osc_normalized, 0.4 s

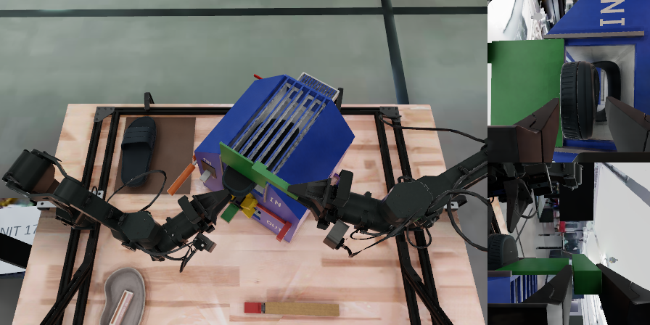R -55 -88 387, 29 96 0, 1 -1 100, 16. L -21 45 266, 56 -82 15, 12 -10 -99, 33. Camera -299 -2 1020, 43 1 -90, 1 -100 -1

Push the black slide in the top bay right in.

[0.000, 0.000, 0.000, 0.000, 0.000, 0.000, 0.89, -0.026, 0.009, -0.012, 0.136, 0.121, 0.005, 0.66]
